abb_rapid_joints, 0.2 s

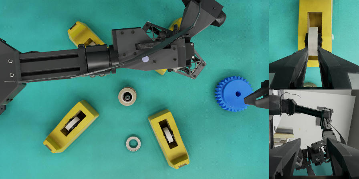R joints -39 -45 86 -59 -68 -56, -11 -224 231, -24 96 12, -8 -14 99, 36. L joints 7 37 -29 12 77 -50, 111 -65 110, 21 -7 -97, -56 -82 -6, 11. Camera -1 13 722, 2 0 -100, 1 -100 0
T_ROB_R: MoveAbsJ [-38.6,-45.4,85.8,-58.5,-68.0,-55.8], vmax, fine, tool0;
T_ROB_R: g_MoveTo 36.1;
T_ROB_L: MoveAbsJ [7.2,36.6,-29.5,11.5,76.9,-50.0], vmax, fine, tool0;
T_ROB_L: g_MoveTo 10.8;

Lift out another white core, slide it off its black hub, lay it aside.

T_ROB_R: MoveAbsJ [-39.9,-24.0,79.6,-55.2,-80.4,-69.1], vmax, fine, tool0;
T_ROB_R: g_MoveTo 37.2;
T_ROB_L: MoveAbsJ [6.9,28.2,-26.3,12.9,76.4,-44.8], vmax, fine, tool0;
T_ROB_L: g_MoveTo 0.0;
